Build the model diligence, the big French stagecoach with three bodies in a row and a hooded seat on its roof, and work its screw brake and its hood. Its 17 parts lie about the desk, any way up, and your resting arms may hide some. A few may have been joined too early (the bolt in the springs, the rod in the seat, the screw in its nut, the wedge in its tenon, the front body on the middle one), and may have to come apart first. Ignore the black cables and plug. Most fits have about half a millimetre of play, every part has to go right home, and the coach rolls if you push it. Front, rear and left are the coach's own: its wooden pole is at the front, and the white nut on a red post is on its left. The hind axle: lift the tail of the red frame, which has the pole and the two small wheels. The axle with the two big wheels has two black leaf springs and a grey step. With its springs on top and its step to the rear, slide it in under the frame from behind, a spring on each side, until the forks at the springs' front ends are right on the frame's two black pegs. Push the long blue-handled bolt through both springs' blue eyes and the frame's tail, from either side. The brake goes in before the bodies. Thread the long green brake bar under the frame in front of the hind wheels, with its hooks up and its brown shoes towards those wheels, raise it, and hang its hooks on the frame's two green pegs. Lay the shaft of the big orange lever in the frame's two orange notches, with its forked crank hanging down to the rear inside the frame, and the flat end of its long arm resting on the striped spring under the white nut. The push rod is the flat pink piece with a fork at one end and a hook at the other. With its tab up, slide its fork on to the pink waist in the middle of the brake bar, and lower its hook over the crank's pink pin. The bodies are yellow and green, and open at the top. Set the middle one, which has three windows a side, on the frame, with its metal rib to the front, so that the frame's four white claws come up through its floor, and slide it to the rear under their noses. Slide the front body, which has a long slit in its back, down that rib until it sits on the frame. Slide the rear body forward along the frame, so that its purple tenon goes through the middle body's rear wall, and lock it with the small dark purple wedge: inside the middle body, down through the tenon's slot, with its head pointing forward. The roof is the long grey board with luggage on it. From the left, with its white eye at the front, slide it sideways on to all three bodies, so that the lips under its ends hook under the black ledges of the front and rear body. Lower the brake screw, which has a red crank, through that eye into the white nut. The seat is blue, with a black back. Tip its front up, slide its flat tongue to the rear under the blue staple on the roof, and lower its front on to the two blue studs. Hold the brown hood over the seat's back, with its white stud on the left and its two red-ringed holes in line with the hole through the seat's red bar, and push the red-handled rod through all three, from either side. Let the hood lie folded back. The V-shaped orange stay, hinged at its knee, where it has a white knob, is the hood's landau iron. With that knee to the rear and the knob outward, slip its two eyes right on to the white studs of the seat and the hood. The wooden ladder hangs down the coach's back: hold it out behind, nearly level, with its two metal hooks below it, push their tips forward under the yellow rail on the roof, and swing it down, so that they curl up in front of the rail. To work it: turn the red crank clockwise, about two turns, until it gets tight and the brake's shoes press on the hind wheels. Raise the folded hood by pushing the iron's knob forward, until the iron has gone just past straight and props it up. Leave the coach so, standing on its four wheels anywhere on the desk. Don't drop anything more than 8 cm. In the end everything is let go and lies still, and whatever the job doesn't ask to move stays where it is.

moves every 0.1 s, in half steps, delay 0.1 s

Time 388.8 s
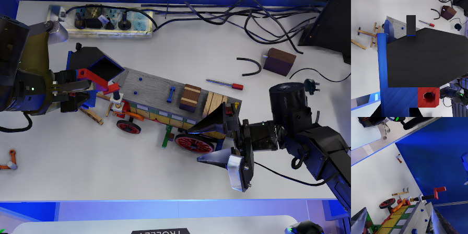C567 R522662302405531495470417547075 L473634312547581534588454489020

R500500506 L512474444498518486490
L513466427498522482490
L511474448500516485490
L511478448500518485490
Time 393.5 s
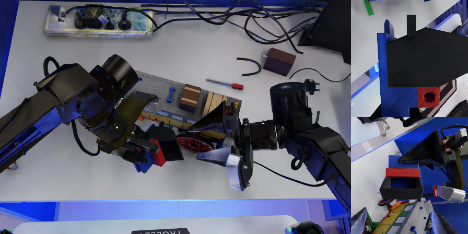C567 R522662303405532497471416546075 L497669296543587476576451458020

hold
R485504500
R471510501
R466512504498500501500
R471510507
R477508505
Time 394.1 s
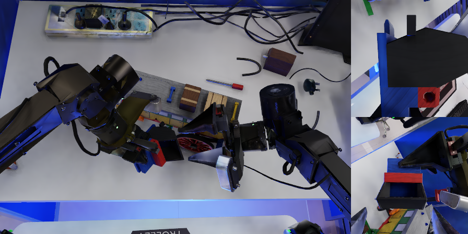C567 R516664303405531496470417547075 L497669296544587476576451458020

R486504502
R488504502
R486504502
R484504501
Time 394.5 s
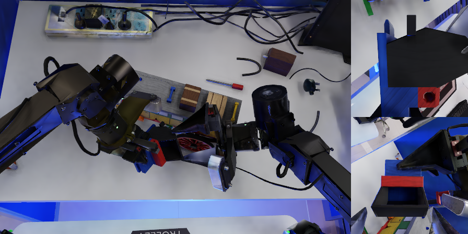C567 R514665303405531496471417547075 L497669296544587476576451458020

R484504501
R485504500
R490504503
R495502504
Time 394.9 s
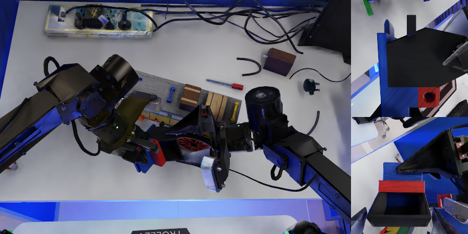C567 R511665303405531496471417547075 L497669296544587476576450458020

hold
hold
hold
R498500501501500502460
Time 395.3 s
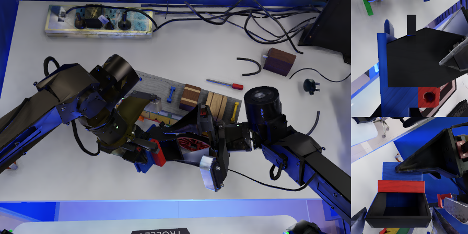C567 R511666303405531496471417547075 L497669296544587476576450458020

R500500500501500502460
R500500500500500500460
R500500500500498500460
R500500500500498500460
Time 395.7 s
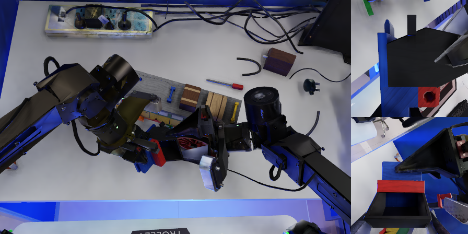C567 R511666303405531496471417547060 L497669296543587477576451458020

R499500498500498500460
hold
hold
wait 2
L500500500500502500514
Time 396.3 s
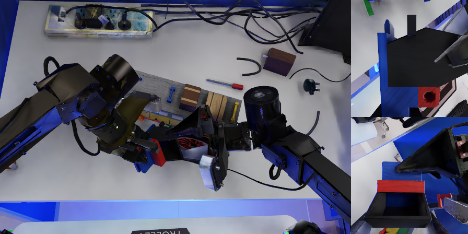C567 R511666303405531496471417547060 L497669296543587477576451458020

L500500500500502500511
L499500498500500500509
R500494500 L496506499
R500494500 L494506502
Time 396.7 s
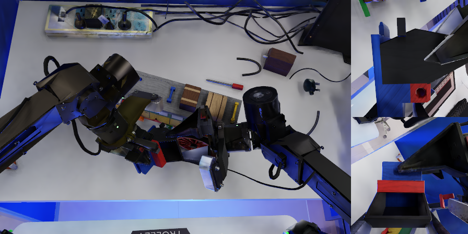C567 R511666303405532495470417548060 L497669296545586476575449457030

R500494500 L494504502
R500494500 L483480507
L473458513
L467444517
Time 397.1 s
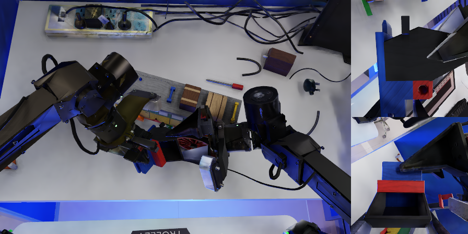C567 R511666303405531496470417547060 L495665298545586477576450458030

L464446513
L476468503
L488490495
L498502494
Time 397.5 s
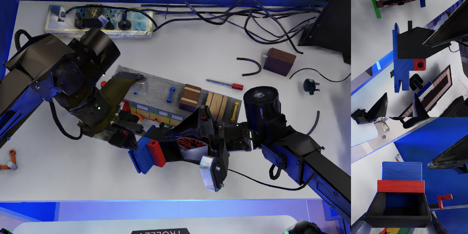C567 R511666303405531495470417547060 L491658300544587477576451458030

hold
hold
L482492503492488496500
L463482508489472491500
L452478509486462488500
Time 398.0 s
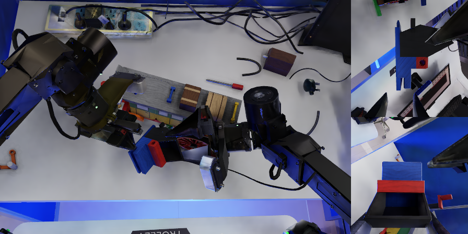C567 R511666303405531495470417547060 L488657301547585478578448465030

L456476507485462486500
R497480516488512495490 L461480508483462486500
R493460530478522490490 L461482510483460486500
R493460538472528486490 L464486511483460486500
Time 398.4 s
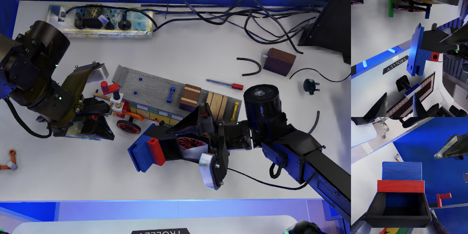C567 R510661305405532499472419552060 L479653303559579485579439491030

R495474537468530485490 L467488515483462486500
R495488537465530484490 L470490518484462488500
R495488537465532484490 L473492521482462489500
R495490537467532483490 L474496525481460491500
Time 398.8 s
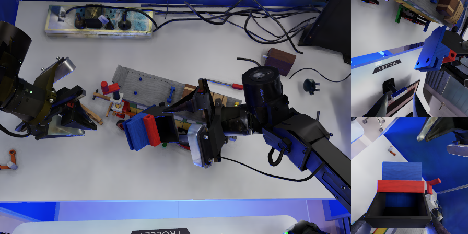C567 R509655312409540508476433570060 L472652306567574492574435517030

R496492539467532483490 L475500529479460492500
R496494539467530483490 L475506535479462494500
R497494539467530483490 L477510539477464495500
R497496537470532484490 L478518545474464496500
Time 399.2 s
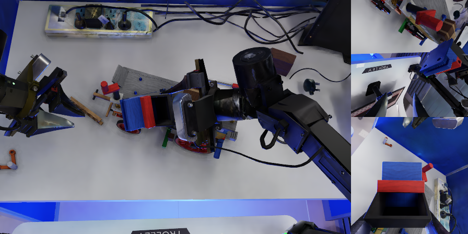C567 R507652318415550514484450585060 L466653313570572500565437543030

R497498537470532484490 L481522548472464498500
R497498537469532482490 L483528553471466501500
R499500536469530482490 L484532557471466503500
R498504534470530484490 L487542559471468507500
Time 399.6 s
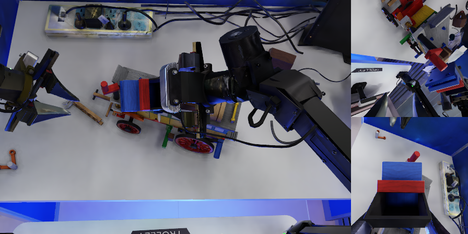C567 R505650325422560518497467594060 L463658322570572501553447566030

R500506534470530484490 L487548559469470510500
R501506523479522488490 L492534540480480509500
R502508520482520489490 L495536537482482510500
R501508523479520488490 L497544545478482511500
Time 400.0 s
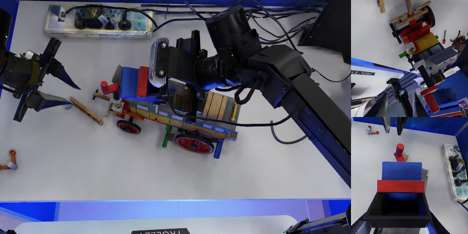C567 R504650330429568518508482598060 L462666330566575499545461580030

R501508523482520489490 L499548542480484510500
R502512520482520489490 L501552537481484512500
R502514520481522487490 L504554541480484515500
R502516520481522487490 L505562542480484515500
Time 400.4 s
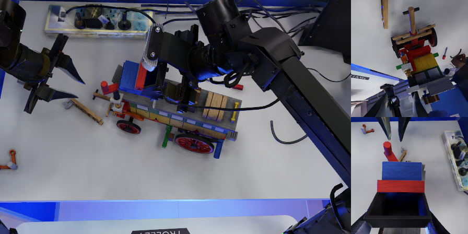C567 R503651334435574518518493598060 L462676338561579494540476588030

R503524516484516488490 L508564537480484517500
R504528513489512491490 L511564536483484518500
R504530513491512492490 L513566536483486518500
R507520510496510493490 L505544523487490512500
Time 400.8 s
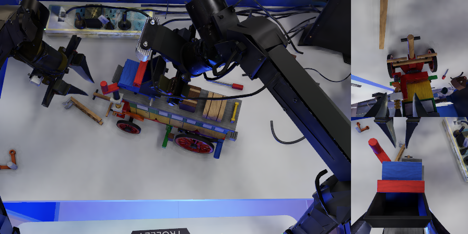C567 R502654336438577516525500597060 L465689345553584489534491593030

R511538507498506492490 L506544519490490514500
R512554505499504490490 L510548518490490514500
R516556505498506488490 L511544513491492511500
R521546502497506484490 L511536507495496506500
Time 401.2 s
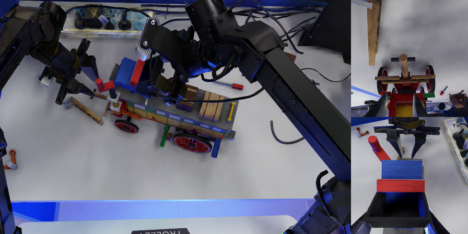C567 R501657337435574516525501597060 L467698348548586485531500595030

R523538501497506482490 L511530503
R523534501497506482490 L513532500
R523534501497506482490 L508520498
R523534501497506482490 L504516499
